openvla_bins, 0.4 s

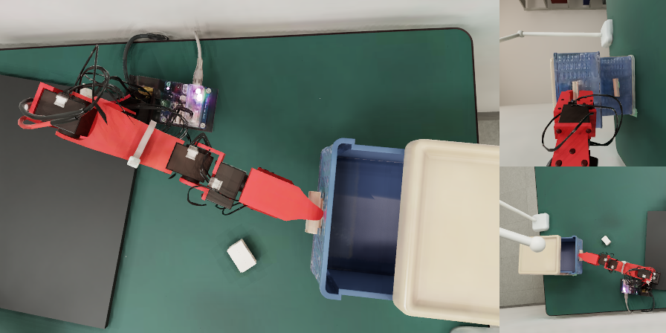R 49 36 317, 92 38 2, -1 -1 100, 8. Camera 432, -5 -4 -100

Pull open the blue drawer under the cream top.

106 126 129 129 130 137 0
